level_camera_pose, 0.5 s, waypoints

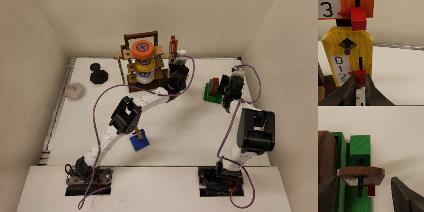R 380 842 619, 24 41 88, 97 -1 -26, 51. L 91 776 723, -9 3 100, 100 -1 9, 8. Camera 964, 1 86 50, 100 -1 0
R595710405524541588597499474051 L523694431491503600600499509008

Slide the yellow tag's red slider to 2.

R595710405524541588597499474050 L523696431491503600600500509000
